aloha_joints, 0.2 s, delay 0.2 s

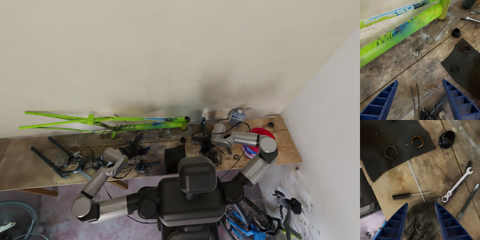R joints 73 -140 -86 -124 76 -56 86, 330 -128 124, 11 28 -95, 93 -36 0, 45. L joints 52 96 61 -132 -77 -44 -83, 370 269 206, 54 -40 -74, -61 -79 -2, 75. Camera -99 45 1293, 51 -3 -86, -9 -100 -2
[0.905, 1.678, 1.070, -2.305, -1.338, -0.761, -1.443, 0.74, 1.273, -2.450, -1.499, -2.169, 1.332, -0.973, 1.504, 0.44]

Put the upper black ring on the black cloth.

[1.023, 2.274, 0.967, -2.032, -1.265, -0.489, -1.468, 0.59, 1.270, -2.434, -1.502, -2.176, 1.326, -0.977, 1.497, 0.44]
